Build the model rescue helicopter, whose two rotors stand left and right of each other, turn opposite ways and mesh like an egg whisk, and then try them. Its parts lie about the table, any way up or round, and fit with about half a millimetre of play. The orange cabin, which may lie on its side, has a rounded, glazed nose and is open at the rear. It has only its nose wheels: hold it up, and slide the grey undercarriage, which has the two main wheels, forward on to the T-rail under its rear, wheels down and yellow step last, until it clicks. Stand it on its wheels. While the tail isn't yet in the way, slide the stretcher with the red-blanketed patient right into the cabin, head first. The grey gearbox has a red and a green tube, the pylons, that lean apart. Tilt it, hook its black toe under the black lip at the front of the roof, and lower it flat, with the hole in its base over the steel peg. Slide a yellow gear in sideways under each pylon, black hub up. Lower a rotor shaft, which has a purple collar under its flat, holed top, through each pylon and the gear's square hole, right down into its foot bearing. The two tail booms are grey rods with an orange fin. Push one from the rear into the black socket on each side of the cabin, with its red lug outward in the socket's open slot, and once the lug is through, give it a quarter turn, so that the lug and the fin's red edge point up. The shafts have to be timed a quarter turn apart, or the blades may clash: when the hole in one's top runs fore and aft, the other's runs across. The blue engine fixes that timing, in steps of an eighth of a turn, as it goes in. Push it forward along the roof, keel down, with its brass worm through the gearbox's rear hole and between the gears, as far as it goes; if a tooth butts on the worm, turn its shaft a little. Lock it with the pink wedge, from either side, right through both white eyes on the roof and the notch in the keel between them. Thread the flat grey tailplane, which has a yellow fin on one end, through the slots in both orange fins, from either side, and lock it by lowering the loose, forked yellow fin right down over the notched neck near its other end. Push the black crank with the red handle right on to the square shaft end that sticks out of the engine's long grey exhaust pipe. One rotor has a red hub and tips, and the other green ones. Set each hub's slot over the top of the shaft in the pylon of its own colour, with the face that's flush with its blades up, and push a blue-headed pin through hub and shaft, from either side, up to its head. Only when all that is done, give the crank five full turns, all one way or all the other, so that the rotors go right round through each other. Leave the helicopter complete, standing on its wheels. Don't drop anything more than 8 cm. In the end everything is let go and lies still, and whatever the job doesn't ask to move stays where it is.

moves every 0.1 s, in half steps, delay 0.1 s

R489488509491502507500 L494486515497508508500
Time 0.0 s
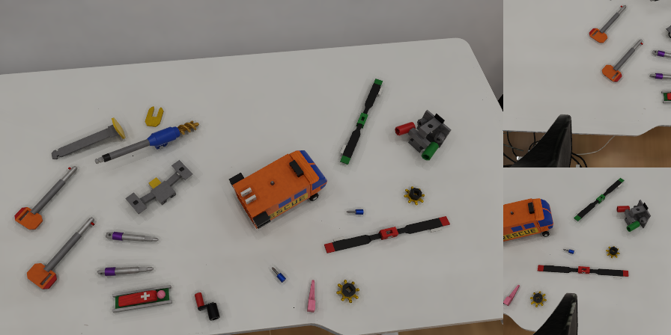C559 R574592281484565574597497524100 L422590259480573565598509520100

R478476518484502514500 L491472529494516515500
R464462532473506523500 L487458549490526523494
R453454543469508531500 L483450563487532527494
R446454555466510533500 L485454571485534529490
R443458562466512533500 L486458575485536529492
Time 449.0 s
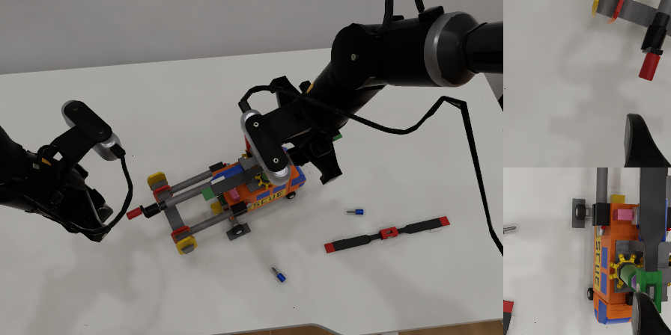C559 R511637330465593510459475588023 L452635316516595526574506433025

hold
hold
hold
hold
R504474500498506502500
R506450501496514504500
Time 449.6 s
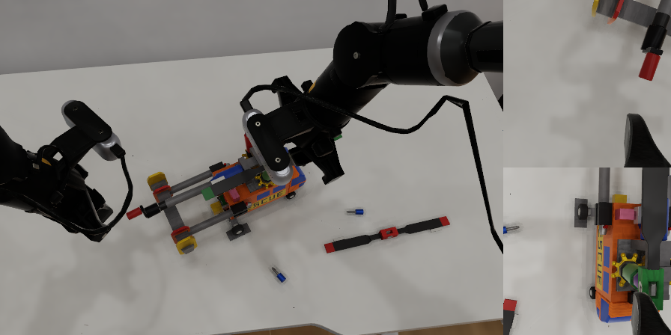C559 R512634330465593510461476589023 L452635316516595526574506433025

R514442501492528503500
R516446504488538503500
R517462506486544503500
R519474506486546503500
R519482506486546503500
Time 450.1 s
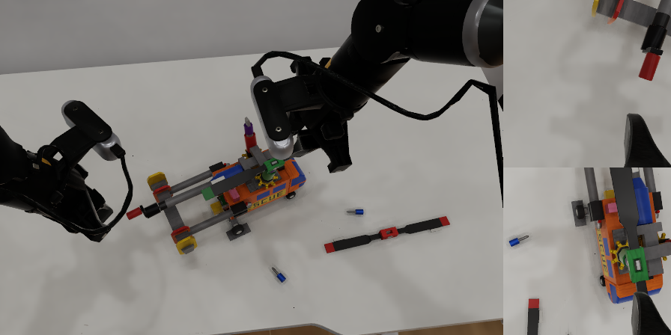C559 R516626329467594511487484598023 L452635316516595526574506433025

R519486506486548503500
R520492504484548502500
R520496504484548500500
R520500504486548501500
R520502504486548501500
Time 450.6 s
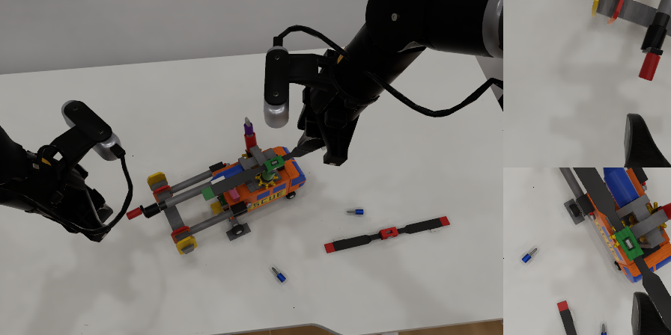C559 R519625330470595511517494598023 L452635316516595526574506433025

R520504504486548501500
R520506504486548501500
R520508504486548501500
R520510504488548501500
R520510504488548501500
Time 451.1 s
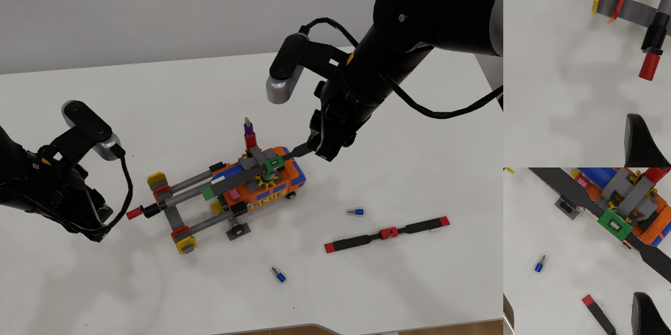C559 R523626330474596511550503587023 L452635316516595526574506433025

R518510504488548501500
R517510506490548501500
R517512508490548501500
R517514508490548501500
R517514508490548501500
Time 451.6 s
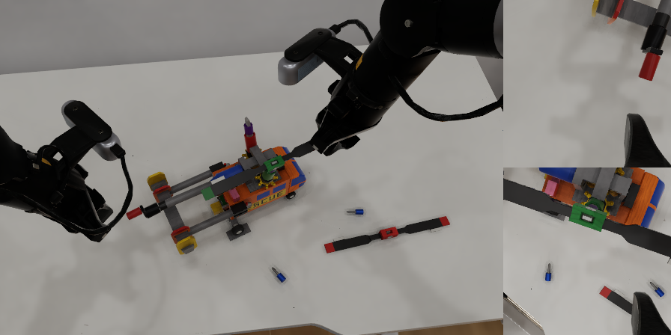C559 R527627330479597511578510561023 L452635316516595526574506433025

R515516506490544501500
R515518506492542499500
R512518505494534499500
R512520505494532499500
R511520507494532499500
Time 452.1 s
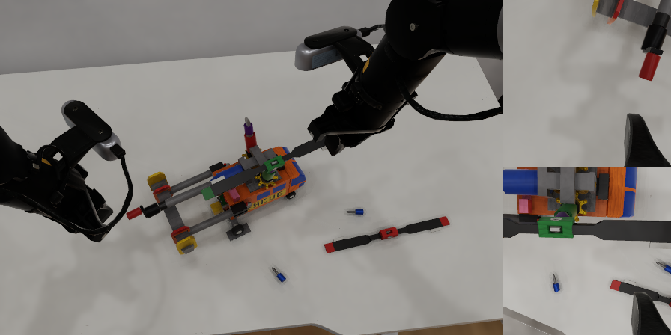C559 R529629331483598510592512537023 L452635316516595526574506433025

R509520509494532499500
R505516509498520500500
R501512508500510500500
R497510508
R497508508
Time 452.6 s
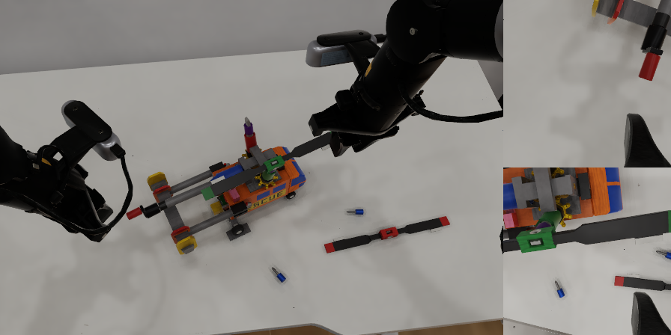C559 R531630331484598510596513526023 L452635316516595526574506433025

R497508508
R497508508
R497506506
R498504504
hold
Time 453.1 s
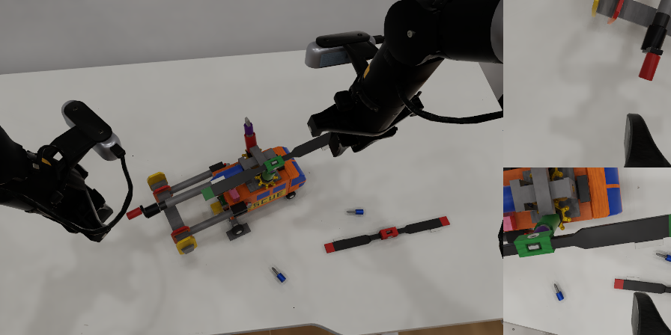C559 R530631332484598511596512526023 L452635316516595526574506433025

hold
R506506501498516502500
R512512501494532501500
R518516502490544501500
R520520500490548499500
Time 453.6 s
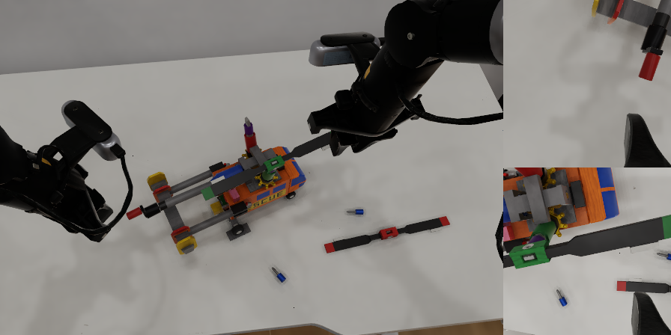C559 R531633333485598511598513513023 L452635316516595526574506433025

R520522500490550499500
R520522500490550499500
R520522500490550499500
R520522498492550499500
R520524498492550499500
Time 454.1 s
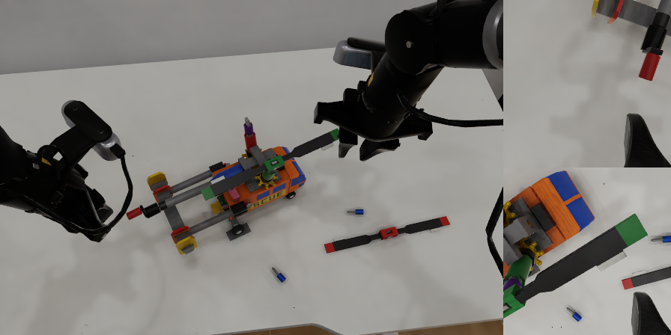C559 R535637334490599509596512474023 L452635316516595526574506433025

R520526498492550499500
R522526500492550499500
R522526498492550499500
R520528498492550499500
R520528498492550499500
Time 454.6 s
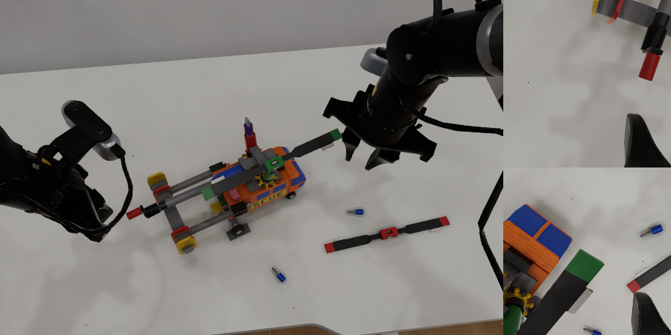C559 R539642334494600507583509445023 L452635316516595526574506433025

R520530498492552499500
R521530496492552497500
R521532496492550497500
R521534496494550497500
R521536496494550497500
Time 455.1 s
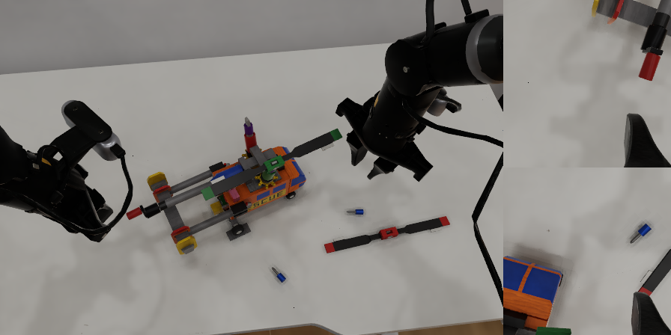C559 R543649335498600505556505417023 L452635316516595526574506433025

R521538494494552497500
R521542494494552497500
R521546494494550497500
R521554494494550497500
R521558494494550497500
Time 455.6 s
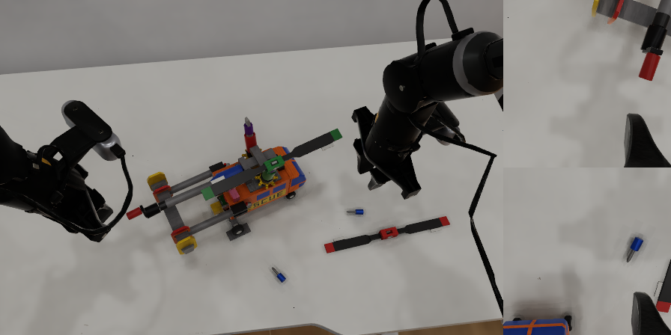C559 R547658335501600502524502403023 L452635316516595526574506433025

R515540493494534497500
R511536495496524500500
R509534495496516500500
R506536497498514500500
R506532497498512500500
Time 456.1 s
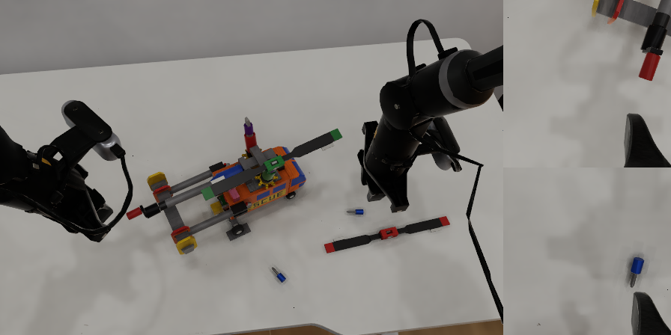C559 R550666335502600500509500400023 L452635316516595526574506433025

R504524498498510500500
R504520498498508500500
R504518498498508498500
R502518500500508500500
R502516502500508500500
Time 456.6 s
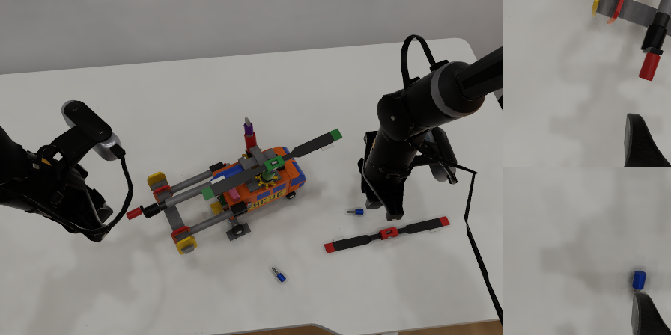C559 R550671334503600499504499400023 L452635316516595526574506433025

R502512502
R502506500
hold
hold
hold
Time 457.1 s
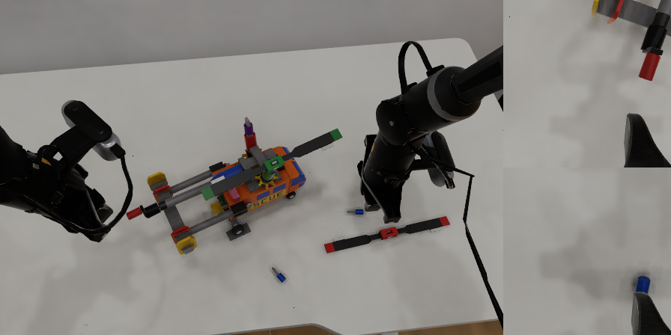C559 R550672334502600500502499400023 L452635316516595526574506433025

hold
R502518500
R500532502
R500534502
R500530502
R500526502
R500522504
